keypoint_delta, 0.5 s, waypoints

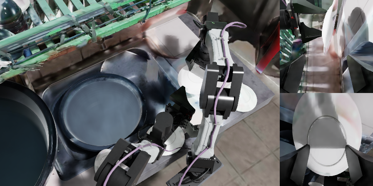R 234 896 665, 10 98 19, 80 4 -60, 68. L 157 905 557, 64 4 77, -1 100 -4, 83. Camera 1017, 0 85 53, 100 0 0

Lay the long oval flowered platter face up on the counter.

R500484498523497503503494517 L500493505496488509493497502
